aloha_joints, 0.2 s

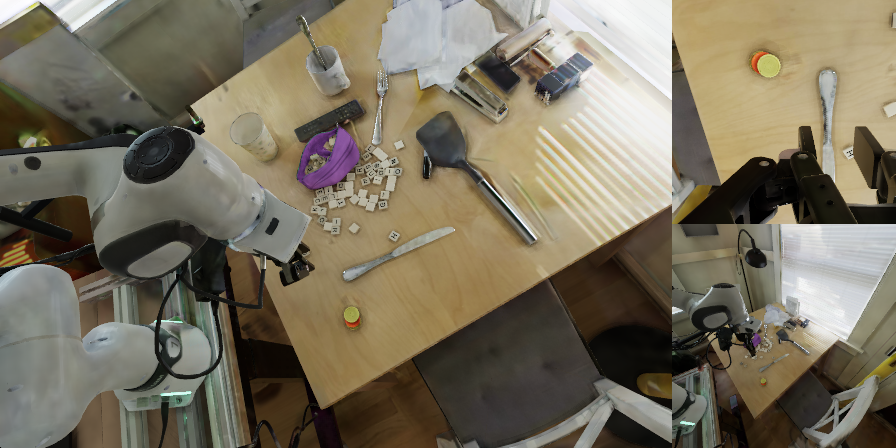R joints 3 -25 7 -160 -2 138 10, 365 49 238, 4 -7 -100, -3 100 -7, 32. Camera 552 -198 868, -17 41 -90, 92 -27 -29
[0.045, -0.432, 0.130, -2.793, -0.034, 2.405, 0.178, 0.36]

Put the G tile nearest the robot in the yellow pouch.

[0.113, -0.290, 0.196, -2.893, 0.019, 2.641, 0.251, 0.36]
